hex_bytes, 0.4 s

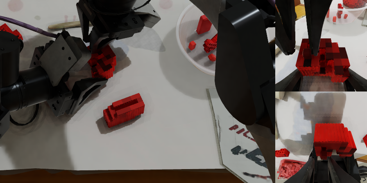R -48 622 383, -37 90 -21, 53 2 -85, 19. L -52 670 358, 78 38 49, 53 1 -85, 55. Camera 699, 4 90 43, 100 -4 0

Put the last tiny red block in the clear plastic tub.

7FE7F37EE7F9800803CA6800800800800800800D4D
